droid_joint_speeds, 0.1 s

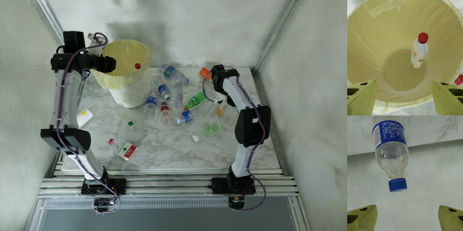R joints 13 109 97 -73 48 -80, 391 -358 200, 18 -72 -67, 98 6 19, 61. L joints 3 101 122 -62 17 16, 457 266 372, 71 -28 -64, -37 -93 0, 54. Camera -168 -10 963, 51 -2 -86, -1 -100 1

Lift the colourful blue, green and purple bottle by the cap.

[-0.04, 0.12, 0.21, 0.13, -0.61, 0.25, 0.34, 0.00, 0.00, 0.00, 0.00, 0.00, 0.00, 0.42]
